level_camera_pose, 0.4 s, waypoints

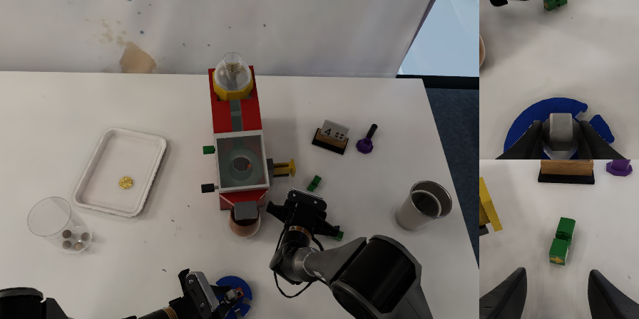R 172 812 356, 31 51 80, 93 1 -36, 44. L -14 801 135, 73 54 41, 49 0 -87, 26. Camera 854, 1 86 50, 100 -1 0
R543703339531551580593501464044 L496700284573554541549500413026

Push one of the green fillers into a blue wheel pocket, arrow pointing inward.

R544702339532549581593500463044 L496700284573554541548500413016
